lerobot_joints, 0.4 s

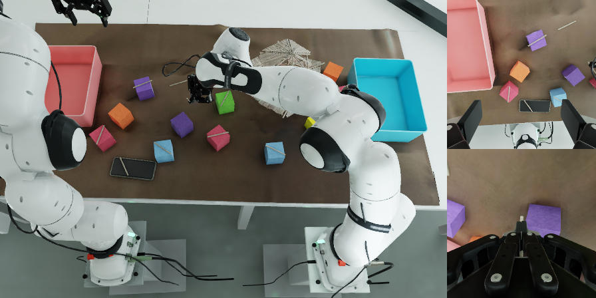R joints 38 28 2 -96 35 132 66, 484 138 113, -15 48 -87, -75 -62 -22, 3. L joints -5 0 2 -81 0 80 4, 538 411 432, -4 -1 -100, -5 -100 2, 88. Camera -175 9 1197, 39 0 -92, 3 -100 1
{"right_j1.pos": 38.4, "right_j2.pos": 27.7, "right_j3.pos": 2.2, "right_j4.pos": -96.1, "right_j5.pos": 35.4, "right_j6.pos": 131.8, "right_j7.pos": 65.9, "right_grip.pos": 4, "left_j1.pos": -4.7, "left_j2.pos": 0.2, "left_j3.pos": 1.7, "left_j4.pos": -81.2, "left_j5.pos": -0.5, "left_j6.pos": 80.3, "left_j7.pos": 3.6, "left_grip.pos": 100}

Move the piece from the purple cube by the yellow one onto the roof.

{"right_j1.pos": 32.0, "right_j2.pos": 25.4, "right_j3.pos": 2.0, "right_j4.pos": -93.5, "right_j5.pos": 34.7, "right_j6.pos": 125.6, "right_j7.pos": 51.0, "right_grip.pos": 0, "left_j1.pos": -4.7, "left_j2.pos": 0.2, "left_j3.pos": 1.7, "left_j4.pos": -81.2, "left_j5.pos": -0.5, "left_j6.pos": 80.3, "left_j7.pos": 3.6, "left_grip.pos": 100}
